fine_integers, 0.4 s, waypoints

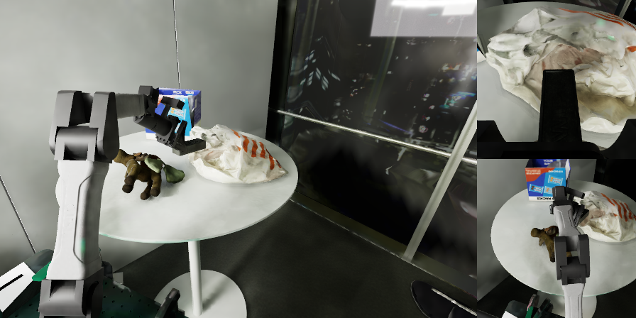R 522 159 95, 76 -25 -60, -29 -96 3, 43. Camera -115 -342 443, 83 35 -43, 40 -91 4
52160,15856,9542,26476,-3767,13166,4303

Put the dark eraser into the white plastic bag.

53957,16711,9792,26119,-4425,13349,0
